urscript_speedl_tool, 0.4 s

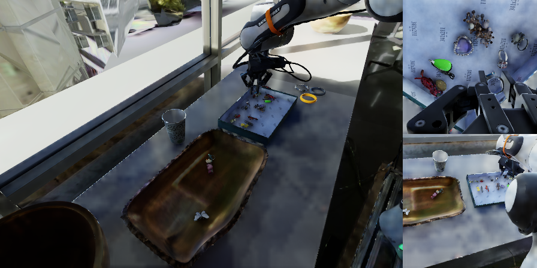R 219 502 863, 2 100 0, -100 2 -8, 24. Camera 574, -3 66 75, 100 4 0

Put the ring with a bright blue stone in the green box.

speedl(in_tool([-0.014, -0.008, 0.004, 0.00, 0.00, 0.00]), a=5)
rq_move(255)
